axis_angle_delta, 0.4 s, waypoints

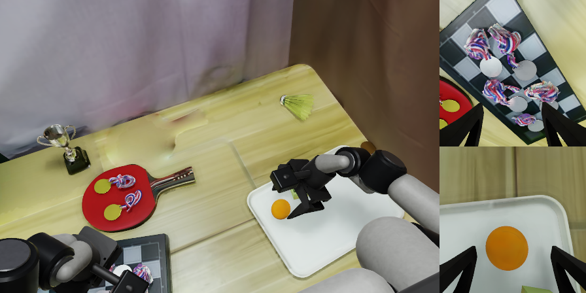R 289 -203 48, 3 56 -83, 100 -2 2, 71. L 255 200 155, 0 1 -100, -64 77 0, 57. Camera 19 72 825, 50 -22 -84, -40 -92 0

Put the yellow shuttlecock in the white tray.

right position: 4.9 -2.1 4.6; rotation: -0.25 0.03 -0.97 15.4; gripper: 7.2
left position: 0.0 0.0 0.0; rotation: 0.66 0.40 0.63 0.1; gripper: 5.8
